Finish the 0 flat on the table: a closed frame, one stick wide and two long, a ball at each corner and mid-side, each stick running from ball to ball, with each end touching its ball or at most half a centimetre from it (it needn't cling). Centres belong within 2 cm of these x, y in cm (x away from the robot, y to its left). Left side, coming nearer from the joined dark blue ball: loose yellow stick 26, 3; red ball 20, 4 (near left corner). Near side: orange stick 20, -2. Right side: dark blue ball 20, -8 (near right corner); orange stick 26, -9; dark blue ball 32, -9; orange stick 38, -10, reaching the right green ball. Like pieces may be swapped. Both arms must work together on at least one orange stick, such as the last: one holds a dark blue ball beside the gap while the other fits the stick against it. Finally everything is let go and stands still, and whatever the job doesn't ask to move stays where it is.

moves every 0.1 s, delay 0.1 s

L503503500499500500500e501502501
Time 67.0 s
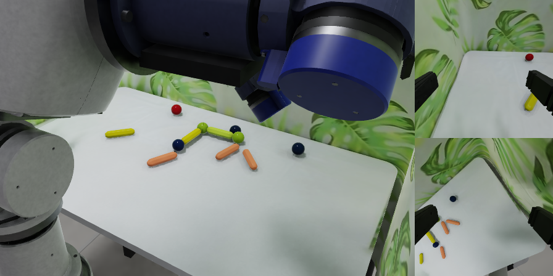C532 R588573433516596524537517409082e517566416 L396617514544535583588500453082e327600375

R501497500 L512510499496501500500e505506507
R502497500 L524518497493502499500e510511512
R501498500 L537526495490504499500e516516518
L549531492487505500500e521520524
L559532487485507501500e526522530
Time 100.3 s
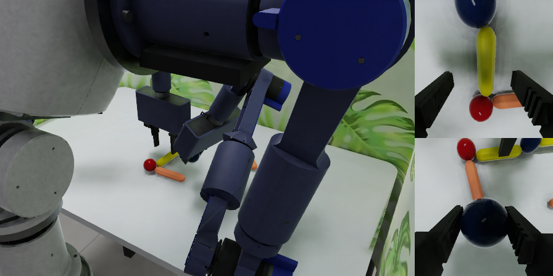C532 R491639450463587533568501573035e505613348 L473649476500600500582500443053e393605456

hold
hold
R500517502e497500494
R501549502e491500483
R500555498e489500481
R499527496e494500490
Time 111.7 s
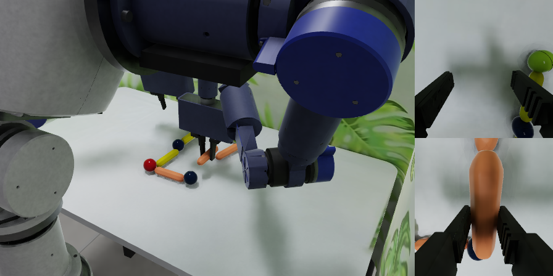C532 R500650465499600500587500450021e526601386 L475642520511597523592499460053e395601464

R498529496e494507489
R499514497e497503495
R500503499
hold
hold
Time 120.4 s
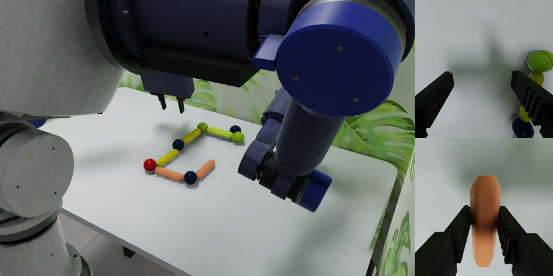C532 R558645463501600499568499427021e527601388 L476642519512597523591498460053e396599465

L533494490503504498500e510489509
L545492485504505497500e515483513
L552492481505507496500e518479515
L553495478505507496500e520475516
L551498478504505497500e522472516
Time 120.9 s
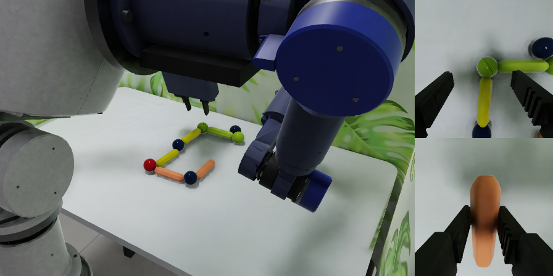C532 R558645463501600499568499427021e527601388 L500639510521594528586496450053e403591471

L545502482505504498500e523469515
L537505488505503498500e522469514
L529508495505501499500e521469512
L522509504506498499500e520469509
L516508511506497498500e517472507
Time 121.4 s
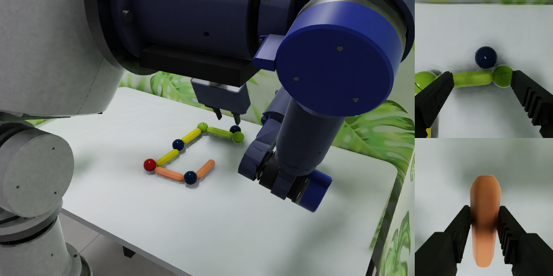C532 R558645463501600499568499427021e527601388 L519644505524590536585498448053e413576477

L512505516505496498500e514476505
L508502518504496499500e513479503
L504501516504497499500e509485502
L503499510503498499500e504492501
L501499504e502497500
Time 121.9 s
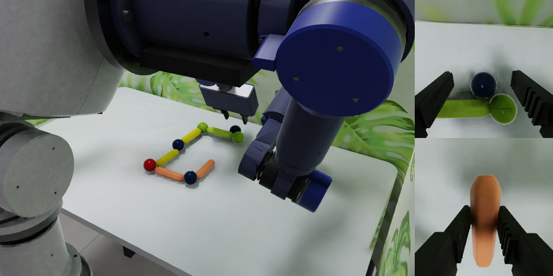C532 R558645463501600499568499427021e527601388 L522646512524587544588500453053e419566479

L501500500
hold
hold
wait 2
L500511499e501502497
L500530497e505505489
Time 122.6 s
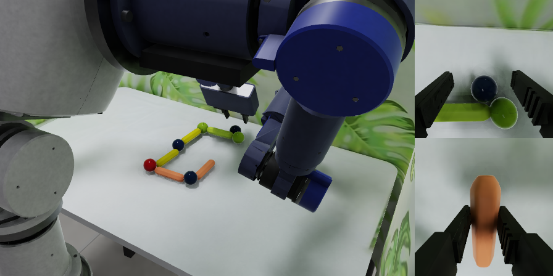C532 R558645463501600499568499427021e527601388 L523647513524586544588500453053e420566478

L500532496e506506487
L500515497e503503494
L500503499
hold
hold
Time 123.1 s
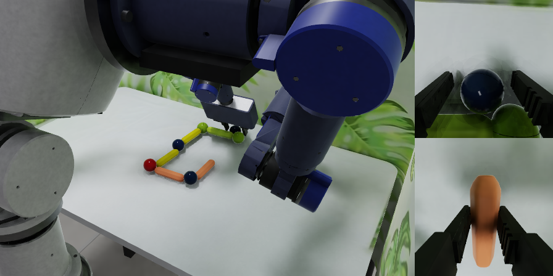C532 R558645463501600499568499427021e527601388 L523655511524586544588500453053e422567475

hold
L500500500500500500473
L500500501500500500473
L500500500500500500485
L500500500500501500492
L500500500500500500492
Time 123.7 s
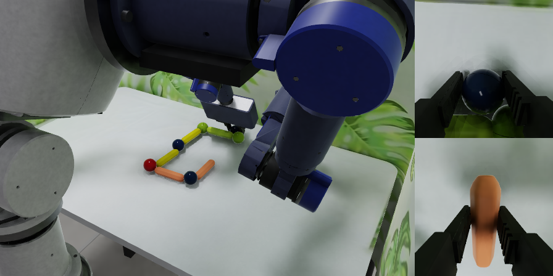C532 R558645463501600499568499427021e527601388 L523655511524586544588500453035e422567476

L500500500500500500492
L500494500
L500488501
L500486501
L500486500
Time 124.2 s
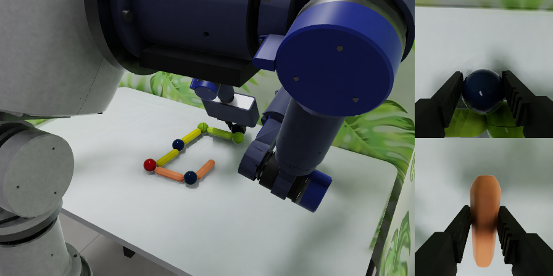C532 R558645463501600499568499427021e527601388 L523652511524586544588500452035e422566477

L500486501
L500486501
L500490501
L500490500
L500487500
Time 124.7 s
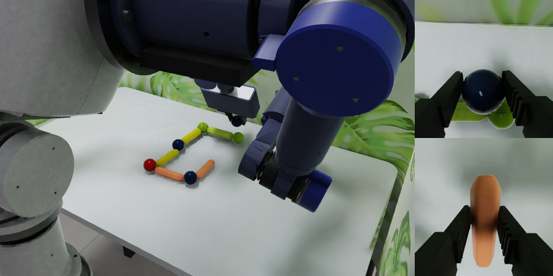C532 R558645463501600499568499427021e527601388 L523645510524586544588500452035e421562480

L500486501
L500486501
L500486501
L500486501
L500490500
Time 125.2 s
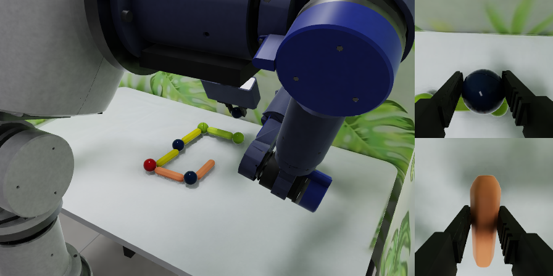C532 R558645463501600499568499427021e527601388 L523638511524586544588500452035e420560483

L500496500
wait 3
L500502498e500502499
L501506492500502500490e498508497
L502511484500506500490e495516495
L501516476500508500490e492525493
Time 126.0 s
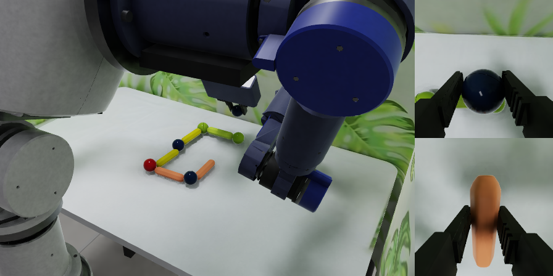C532 R558645463501600499568499427021e527601388 L524639507526586543586500449035e418563482

L501518469500509499490e489531489
L501519465501510498490e486536486
L500518464501510497490e484539482
L499515463501509496490e482541478
L497512466502508496490e480541474
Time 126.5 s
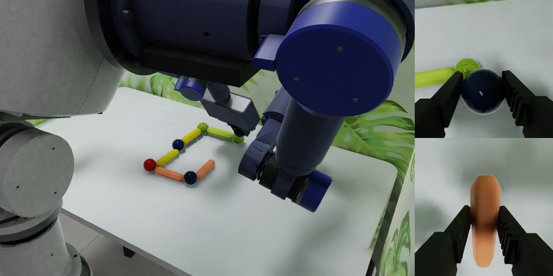C532 R558645463501600499568499427021e527601388 L525646490538583540575497434035e411581474

L495508470503506495490e478540471
L491505475504504495490e476539469
L488502481504503495490e475536467
L485500487504501496490e475532467
L481499493504499496490e475528467
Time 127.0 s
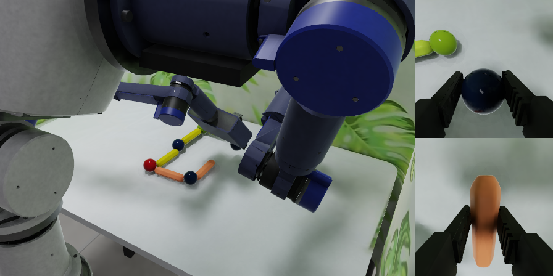C532 R558645463501600499568499427021e527601388 L521647479549576543569496428035e399600458

L480499497504498497490e476524469
L479500500504497498490e480518472
L482500501504497499490e483514477
L485500502503498500490e488509483
L491500501e492505490
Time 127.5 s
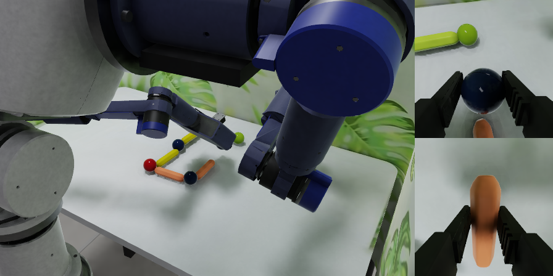C532 R558645463501600499568499427021e527601388 L511646479549571551572499431035e390609446

L497500500e497502496
hold
hold
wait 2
L499509500e497502496
L497527499e493505489
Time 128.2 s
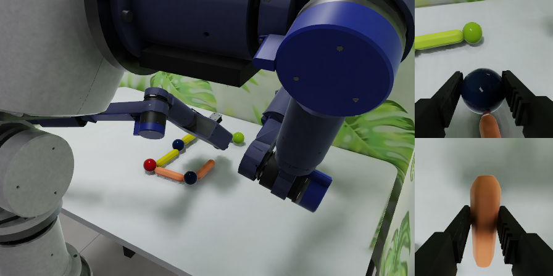C532 R558645463501600499568499427021e527601388 L510647479549570551573499431035e388610443

L496530498e492505488
L497515498e496503494
L499503499
hold
hold
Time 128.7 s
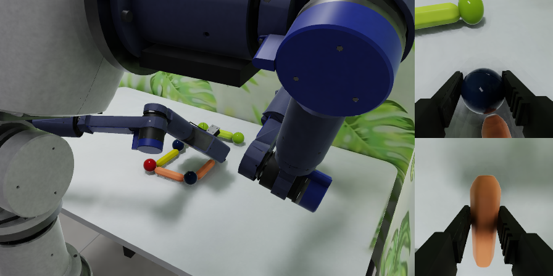C532 R558645463501600499568499427021e527601388 L509655479549571551572500431035e386612440

hold
L499501499
L499501497
L498502497
L498501497
L498501497
L499501498
hold
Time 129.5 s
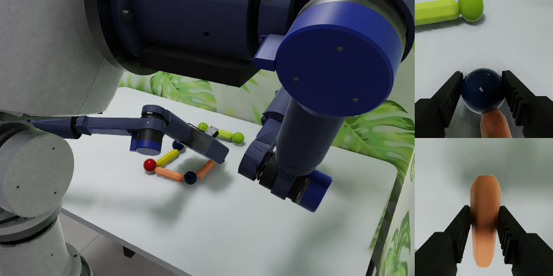C532 R558645463501600499568499427021e527600389 L508655478549571551573499431035e386612439

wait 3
R494500507501499501490e501498502
R477499524502495501490e504494508
R457497540503491501490e508488515
R443498546502489501490e510483519
R439502541501490501490e512479522
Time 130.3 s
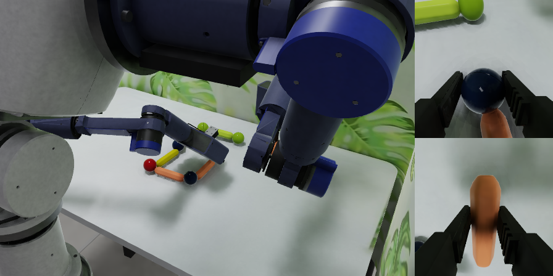C532 R541645478499600502576503435021e529596393 L508655478549571551573499431035e385612439

R443506530500491500490e512479520
R456510518498493498490e511480518
R471511509497496498490e509483515
R485507504e506489509
R496502502e502496503
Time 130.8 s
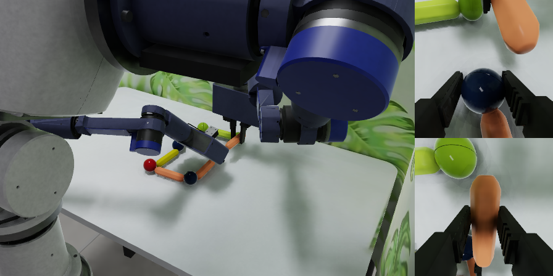C532 R520649487500600500582500443021e534588401 L508655478549571551573499431035e385612439

hold
hold
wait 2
R499508501e499499501
R497523502e500499501
R497526502500501499490e501498501
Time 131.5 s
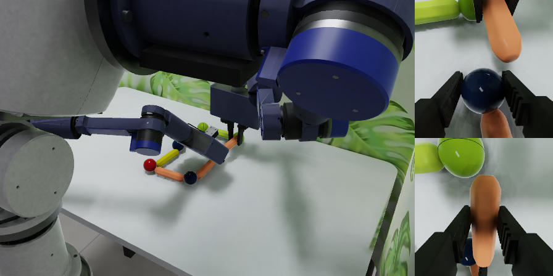C532 R519654488500600500582500443021e534587402 L508655478549571551573499431035e385612439

R499512501e500498501
hold
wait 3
R499501500
R499502501
R499501502
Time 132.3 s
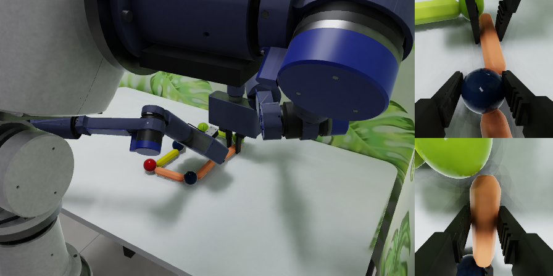C532 R518658488500600500582500443021e534587402 L508655478549571551573499431035e385612439

R499501502
hold
R499500500
R498500501
R498500501
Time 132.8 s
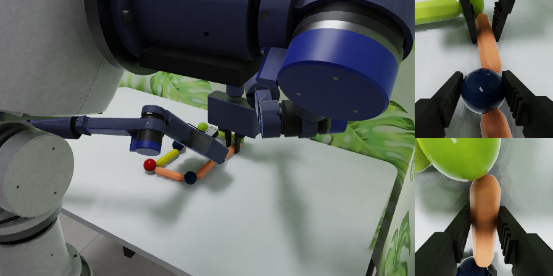C532 R518658488500600500582499443021e534586403 L508655478549571551573499431035e385612439

R498500501
R498500501
R498500502
hold
hold
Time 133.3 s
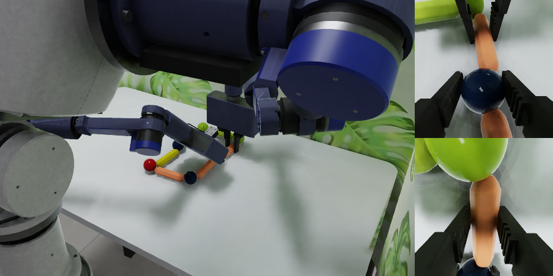C532 R517658489501600500582499443021e533585403 L508655478549571551573499431035e385612439

hold
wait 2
R500499500500500500514
R500500500500500500514
R500500500500500500507
hold
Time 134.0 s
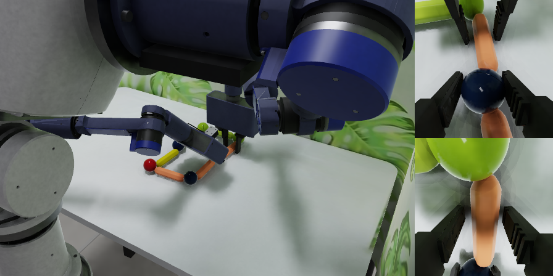C532 R517658489501600500582499443034e533585404 L508655478549571551573499431035e385612439

R500494500
R500488500
R500486500
R501486500
R501486500
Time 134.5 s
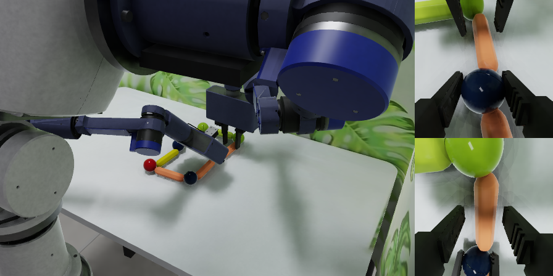C532 R517653489500600499582499443034e533585404 L508655478549571551573499431035e385612439

R500487500
R500493500
hold
hold
hold
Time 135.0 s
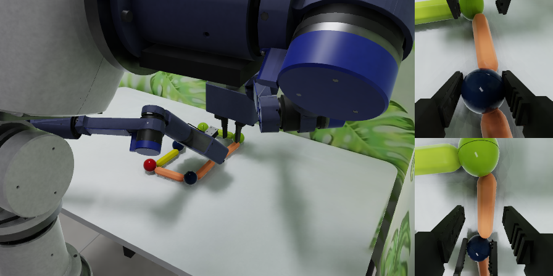C532 R517649489500600500582499443034e534584404 L508655478549571551573499431035e385612439

R500497500 L499500500500500500514
R500494500 L500500500500500500513
R500493500 L500500500500500500507
R500493500
R500493500 L500494500
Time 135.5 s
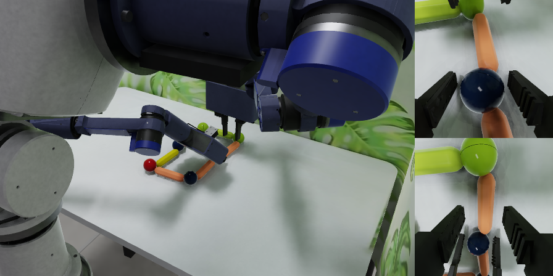C532 R517647489500600499582499443034e534584405 L508655478549571551573499431047e385612439

R500493500 L500488500
R500493500 L500486500
R500493500 L500486500
R500493501 L500486500
R500492501 L500486500
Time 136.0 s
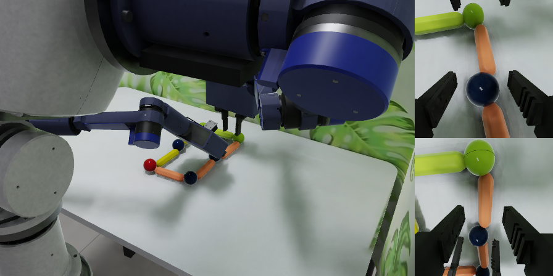C532 R517643489501600499582499443034e534583405 L507649477549571551573500431047e386612439

R500495500 L500491500
R499495500 L500491500
R500493500 L500487500
R500493500 L501485500
R500493500 L501486500
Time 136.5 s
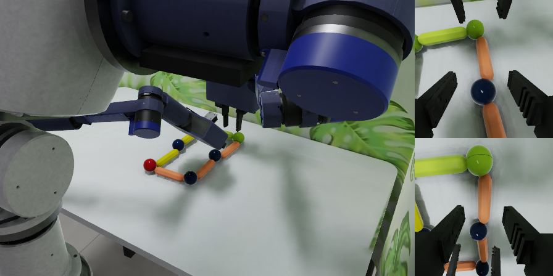C532 R517639489501600499582499443034e534582406 L507643477549571551573500431047e387611440

R500492500 L500486500
R500492500 L500486500
R500495500 L500491500
L500496500
hold
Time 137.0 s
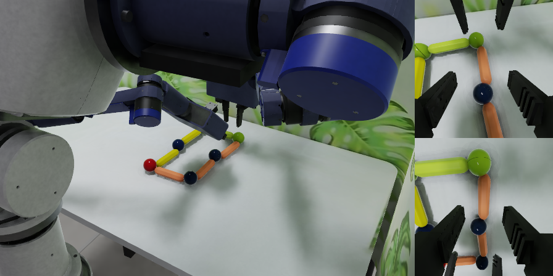C532 R517637489501600499582499443034e535582406 L507637477549571551573500431047e388611440

hold
hold
hold
hold
hold
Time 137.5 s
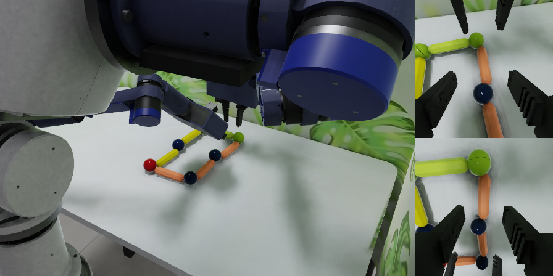C532 R517637489501600499582499443034e535582406 L507637477549571551573500431047e388611440

hold
hold
hold
hold
hold
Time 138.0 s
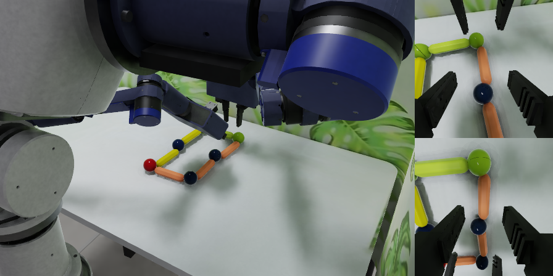C532 R517637489501600499582499443034e535582406 L507637477549571551573500431047e388611440

hold
hold
hold
hold
hold
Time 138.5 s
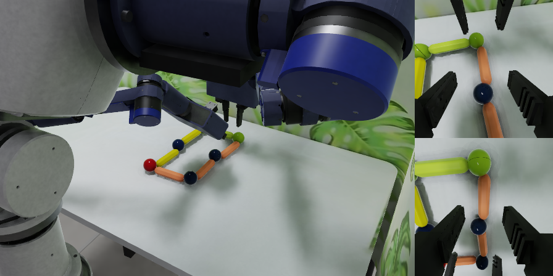C532 R517637489501600499582499443034e535582406 L507637477549571551573500431047e388611440

done
